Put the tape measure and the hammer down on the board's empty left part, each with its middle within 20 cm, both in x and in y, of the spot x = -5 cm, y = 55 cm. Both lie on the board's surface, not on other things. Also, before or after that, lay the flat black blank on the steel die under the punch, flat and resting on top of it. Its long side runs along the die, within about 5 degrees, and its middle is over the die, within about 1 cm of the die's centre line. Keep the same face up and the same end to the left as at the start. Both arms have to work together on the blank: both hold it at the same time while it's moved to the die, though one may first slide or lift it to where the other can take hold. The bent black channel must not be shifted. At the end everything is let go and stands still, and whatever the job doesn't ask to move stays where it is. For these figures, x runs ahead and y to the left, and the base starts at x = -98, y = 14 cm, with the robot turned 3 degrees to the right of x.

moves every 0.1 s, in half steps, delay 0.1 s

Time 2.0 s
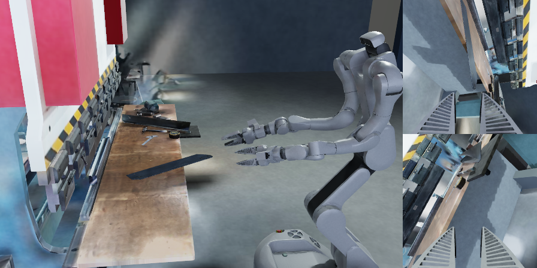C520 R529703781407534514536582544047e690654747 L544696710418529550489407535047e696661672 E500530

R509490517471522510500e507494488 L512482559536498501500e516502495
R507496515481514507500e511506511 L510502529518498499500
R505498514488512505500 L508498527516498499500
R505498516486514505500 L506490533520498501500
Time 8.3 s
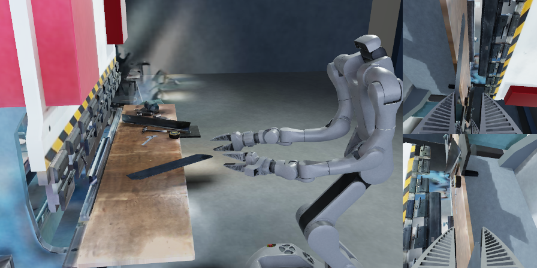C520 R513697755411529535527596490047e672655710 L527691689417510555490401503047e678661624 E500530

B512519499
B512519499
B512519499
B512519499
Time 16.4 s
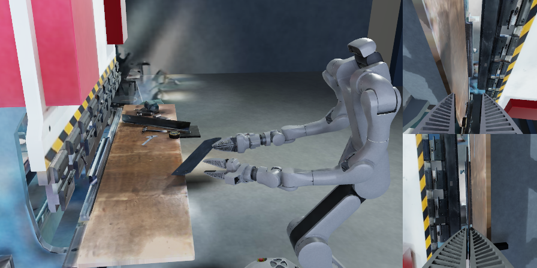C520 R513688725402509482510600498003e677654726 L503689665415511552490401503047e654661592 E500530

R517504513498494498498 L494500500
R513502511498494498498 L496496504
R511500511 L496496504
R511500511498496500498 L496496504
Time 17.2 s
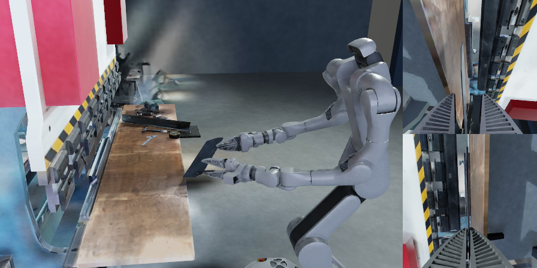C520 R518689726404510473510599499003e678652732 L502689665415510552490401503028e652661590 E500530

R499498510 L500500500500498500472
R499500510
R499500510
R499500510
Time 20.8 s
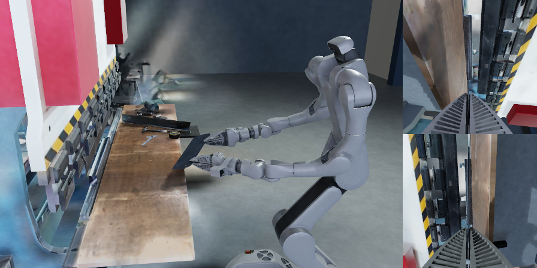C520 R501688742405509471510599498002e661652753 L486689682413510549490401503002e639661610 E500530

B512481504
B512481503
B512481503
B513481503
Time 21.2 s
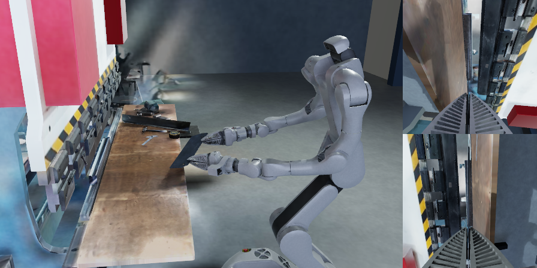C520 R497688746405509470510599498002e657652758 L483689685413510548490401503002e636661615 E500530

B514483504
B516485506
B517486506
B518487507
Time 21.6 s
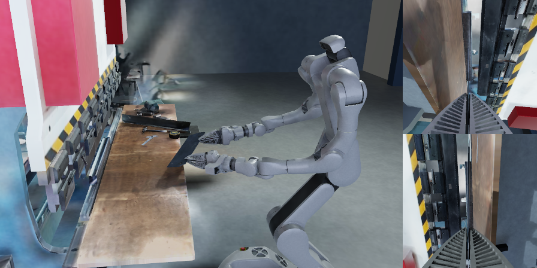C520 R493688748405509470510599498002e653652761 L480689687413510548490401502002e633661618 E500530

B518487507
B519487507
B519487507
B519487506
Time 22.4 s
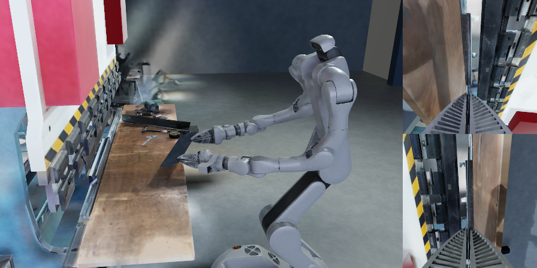C520 R483688750406509467510599498002e642652767 L471689688411510545490401502002e626661623 E500530

B518487507
B519487506
B519487506
B519487507
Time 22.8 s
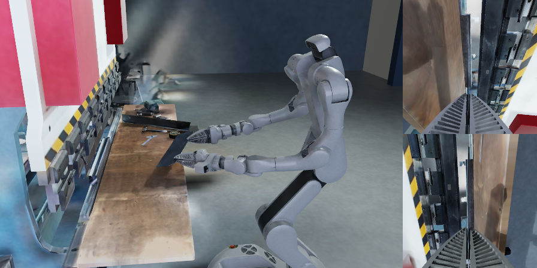C520 R477688750406509466511599499002e636652770 L466689689411510544490401502002e622661626 E500530

B519487507
B518488507
B518488507
B518488506
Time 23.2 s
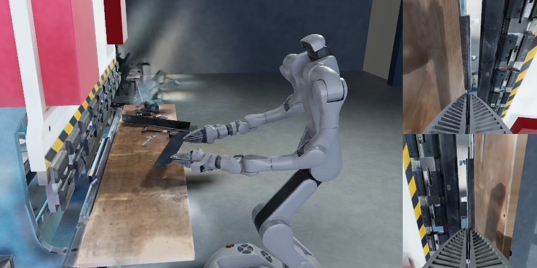C520 R472688751407509465511599499002e631652772 L462689689410510543490401502002e618661628 E500530

B518487506
B519487507
B519487507
B519487507
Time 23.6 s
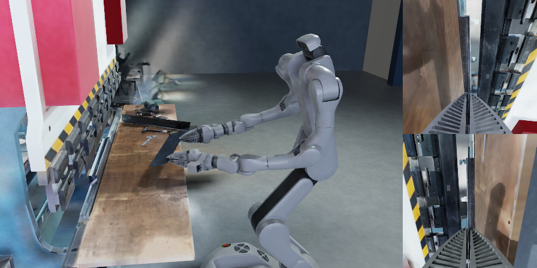C520 R467688751407509464511599499002e626652775 L457689690410510542489401502002e615661631 E500530

B519487507
B518487506
B518487506
B518488506
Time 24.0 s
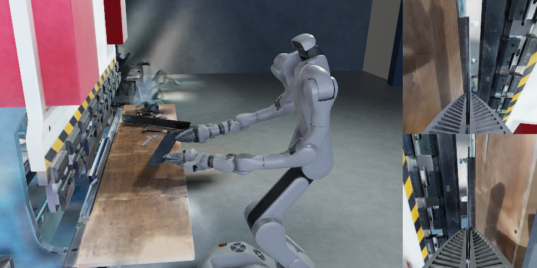C520 R461688752408509462511599499002e620652777 L453689690409510541489401502002e611661633 E500530

B518488507
B519488507
B519487507
B519487507
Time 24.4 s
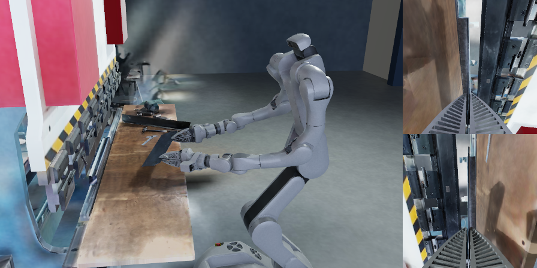C520 R455688752408509461511599499002e613652780 L448689690409510539489401501002e607661636 E500530

B519487507
B518487507
B518487506
B518487507
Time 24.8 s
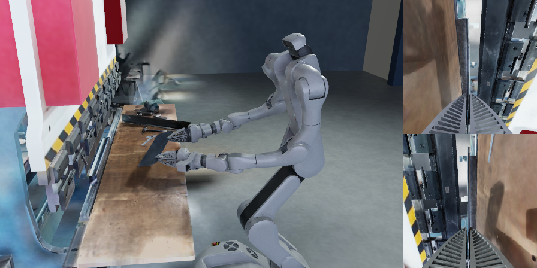C520 R450688752409509460511599499002e608652782 L443689690408510538489401501002e603661638 E500530

B518487507
B518487507
B518487506
B519488506
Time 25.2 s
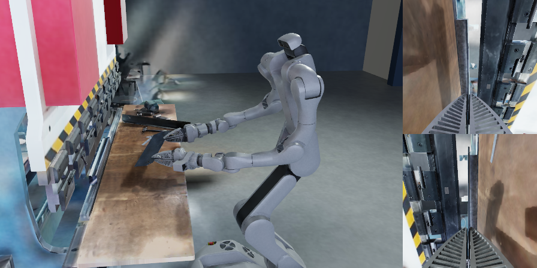C520 R445688752409509459511599499002e603652784 L439689690408510537489401501002e599661640 E500530

B519488506
B519488507
B519487507
B518487507
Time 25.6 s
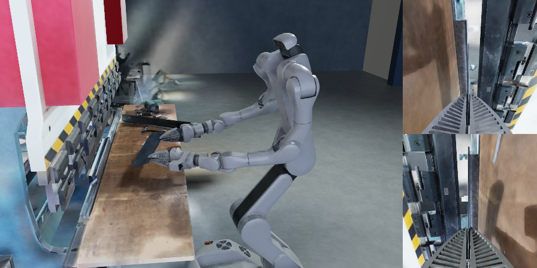C520 R439688752410509458511599499002e596652786 L434689690407510536489401501002e595661642 E500530

B518487507
B518487507
B518487506
B518487506
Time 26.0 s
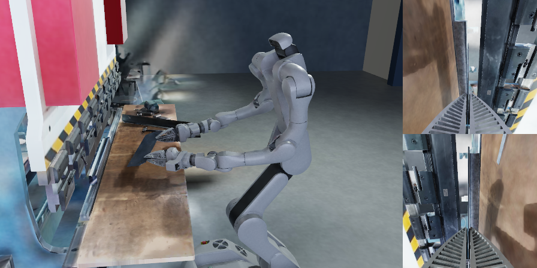C520 R434688753410509457511599500002e591652788 L430689690407510535489401501002e591661644 E500530

B518487507
B518487507
B518487507
B518487507
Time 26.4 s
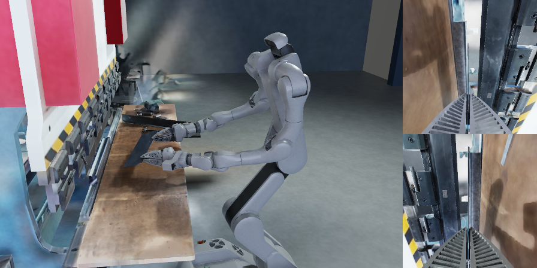C520 R429688753411509455511599500002e585652790 L425689690406510534489401501002e587661646 E500530

B519487506
B519487506
B519487507
B518488507
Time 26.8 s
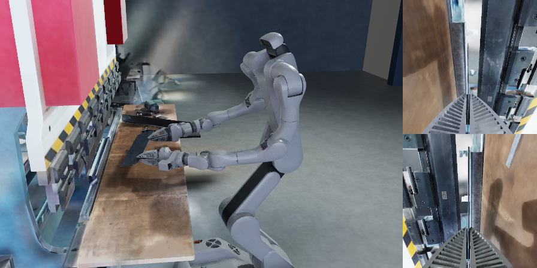C520 R424688753412509454511599500002e579652792 L421689690406510532489401501002e583661648 E500530

B518488507
B518488507
B518487506
B514490505
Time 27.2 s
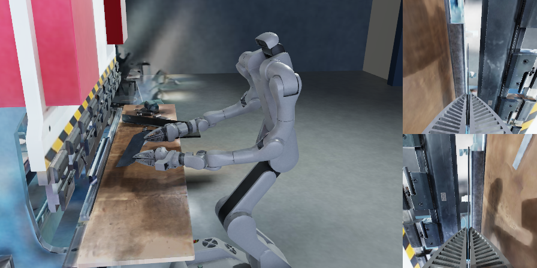C520 R418688752412509453511599500002e573652794 L415689690405510531489401501002e579661650 E500530

B510492503
B506495501
hold
hold
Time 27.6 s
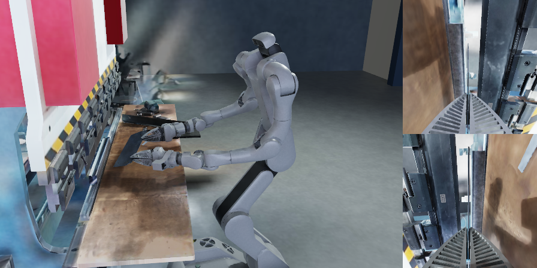C520 R415688752412509453511599500002e569652795 L413689690405510531489401500002e576661651 E500530

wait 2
R480502498500498500498 L484500491
R460504493 L469502487500496500498
R440504484500494500498 L452502478500494500498
R428502481499494502498 L443502473500492500498
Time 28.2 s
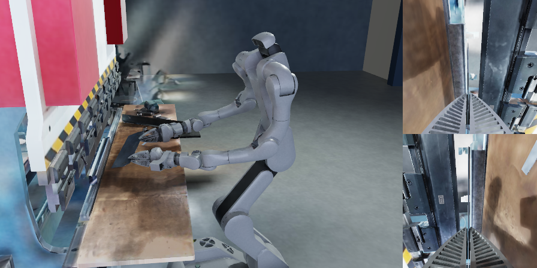C520 R409690751413510451511599500003e563653795 L409691689405511529488401500002e572660651 E500530

R444496486 L454496478499494502498
R442494485501496502498 L454496478499492502498
R435500481502492501498 L447502474499492502498
R446498486500494500498 L456498479501494502498e456488481
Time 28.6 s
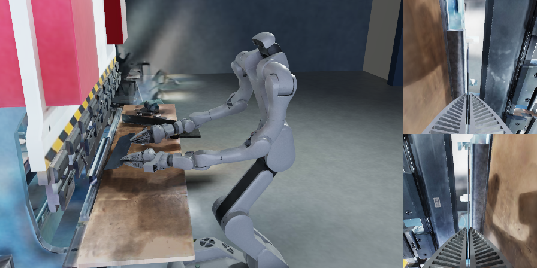C520 R397691748415510448511599501003e550655793 L399692686404511525489401500002e563659650 E500530

R444494486499496502498e431502478 L454494478499494502498e452486480
R435500481499494502498 L448500472500492500498
R445498482 L457498475500492500498
R446494484501494502498 L459494477499494502498
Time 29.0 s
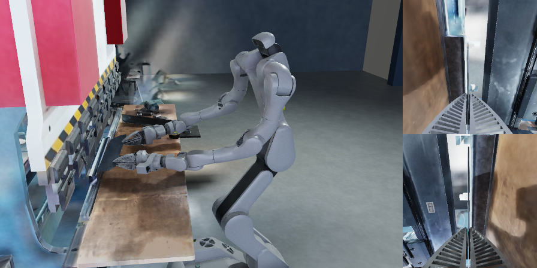C520 R388692746417510445511599501003e537655790 L392692684403511522488401500002e555656648 E500530

R448498485 L458498479499494502498
R448496487501496502498 L458498479499494502498
R463494491 L472494483
R471498493502496501498 L477498485
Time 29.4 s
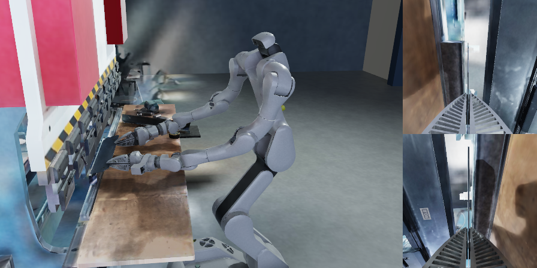C520 R379692743419509443511599501003e525653786 L385693681402511519489401499002e547653648 E500530

R473502492 L479502487500496500498e467480484
R475502493 L479502487e467480486
R482502491 L481502480
R486502492 L484502483
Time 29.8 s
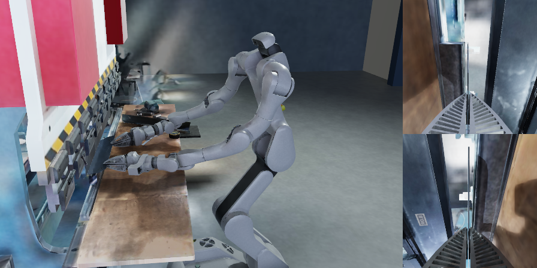C520 R374693742419510442511599502003e518651784 L381694680402511518489401500002e541649646 E500530

R490500493499498502498 L489498486
R491502495e477492487 L491502489
R493506496 L493506490
R493506496 L493506490
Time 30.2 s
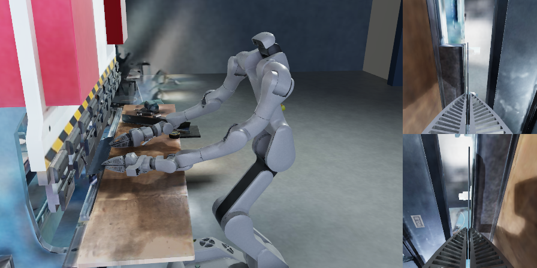C520 R373694742420509441511599501003e514649782 L380695680402511518489401500002e539648646 E500530

R493506496 L493506490
R495504496 L495504490
R497502497 L496504491
L499502489
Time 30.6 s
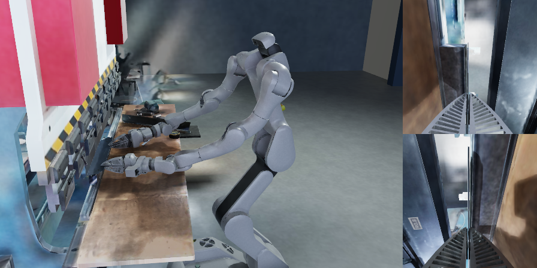C520 R372695742419509441510599501003e512648780 L379695680402510518489401500002e536646645 E500530

L499502489
L499502489
L499502489
L499504489
L499502489
L499502489
R501502496502498501530 L499502489502496501530
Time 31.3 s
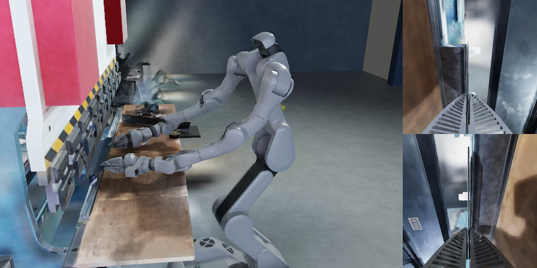C520 R372695742419509441510599501003e512648780 L379695680402510518490401500002e536646645 E500530

R501502496502498501530 L499502489502496501530
R501502496502498499521 L500502494501498498521
R504506493
R504504495 L501502502
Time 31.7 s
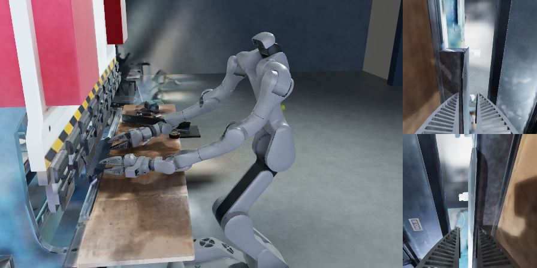C520 R371694742420509441510599502030e511648780 L379695678402510517490401499030e536646646 E500530

R502502499 L501504502
hold
R514502508 L515500500
R527502516 L530500498
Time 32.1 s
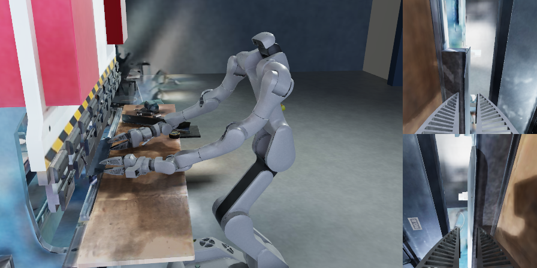C520 R372695742420510441510599502030e513649782 L379695678402510516490401499030e539648646 E500530

R541496531 L552502494
R549494537 L562500493
R536500525 L547504497
R549474533 L560480495
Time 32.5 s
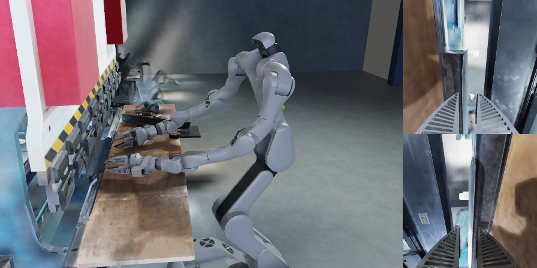C520 R379694747420510441510599502030e521651787 L387694676402510516490401499030e550654646 E500530

R565438548 L583446489
R553464532 L565462492
R527502508 L529496500
R503502503 L506506502
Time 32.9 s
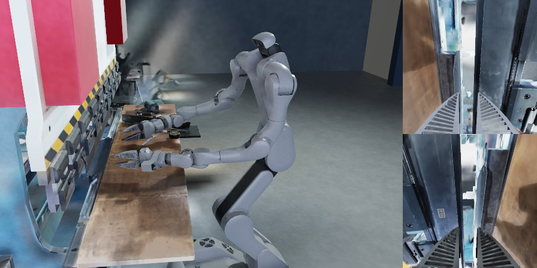C520 R388686753420509441510599502030e533651795 L398686675402510516490401499030e565659646 E500530

hold
R497496503
R498496501 L499504502
R498498501
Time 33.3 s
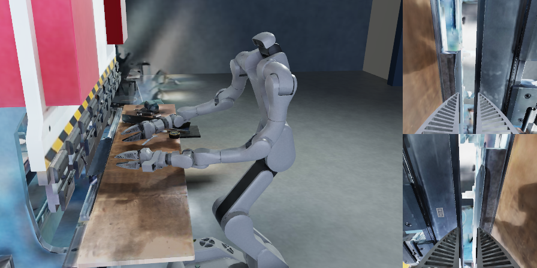C520 R388686753420510441511599502030e533651795 L399686675402510516489401499030e565659646 E500530

hold
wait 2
R507498519508500500511 L506484479499498502500
R515496536519498499511 L514468458499494502500
R522498544524496497507 L521460444499492502500
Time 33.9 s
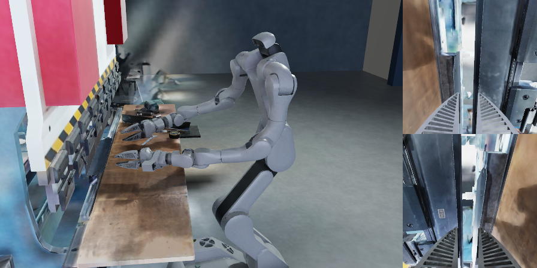C520 R389685756420512441510599506037e535651797 L399684672402510515490401499030e567659645 E500530

R525500543526496497500 L521460442499490502500
R527502543526496497500 L521458442499490502500
R519504527518496497500 L513474462500494500500
R519506527518496497500 L514474460500494500500
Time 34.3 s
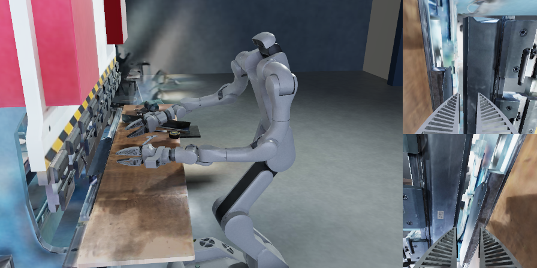C520 R392684764421522442512597522040e539646805 L403676662401509510491400499030e573660644 E500530

R521502535521496498500 L517466449499492502500
R526502541526496497500 L520456439499490502500
R520508525520496497500 L514474460499494502500
R519508527520496497500 L514472460499494502500
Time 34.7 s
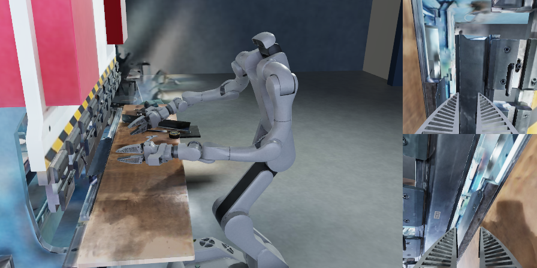C520 R396683771423531445512593534040e543642811 L406670653401508506492400499030e577660644 E500530

R522506538524496497500 L517464449499492502500e519502508
R527506543526496495500 L519456441499490502500e520502510
R520510523518496497500 L513474470
R520510523518494497500 L513472469499494502500
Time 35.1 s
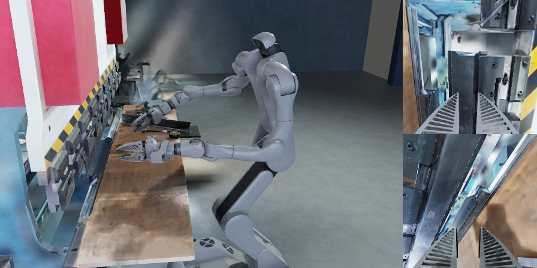C520 R399683779424539449513587547040e545638816 L409663643400507500493400499030e580661644 E500530

R523508534524494497500 L518464453499492502500
R527508543528496496500e514482517 L521456442499490502500
R522512523518496497500e510492507 L513472462500494500500
R521512521516496496500 L511472462500494500500
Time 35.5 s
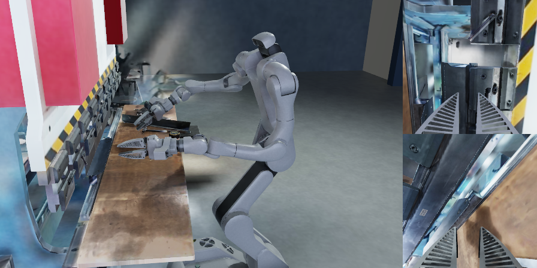C520 R402683786425547453513579559040e547634820 L412657635400506496494400499030e583661644 E500530

R523510534522496496500 L517464449499492502500
R527508543528494496500 L520454439499490504500
R522512525518496497500 L514472460499494502500
R520512525518496497500 L514472460500494500500
